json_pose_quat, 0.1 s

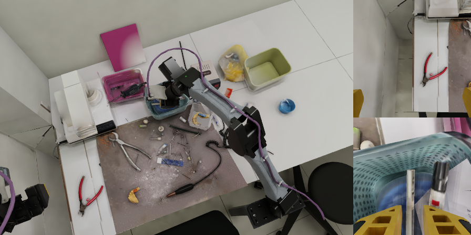R 521 -80 68, 23 42 -88, 96 -23 14, 16. L 276 372 317, 50 1 -86, 0 -100 -2, 93. Camera 90 23 959, 36 -14 -92, -36 -93 0
{"right": {"position": [0.521, -0.080, 0.068], "rotation": [0.095, -0.752, -0.612, -0.228], "gripper": 0.016}, "left": {"position": [0.276, 0.372, 0.317], "rotation": [0.008, -0.965, 0.003, -0.261], "gripper": 0.093}}

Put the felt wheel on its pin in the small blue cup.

{"right": {"position": [0.521, -0.081, 0.074], "rotation": [0.094, -0.751, -0.611, -0.232], "gripper": 0.015}}
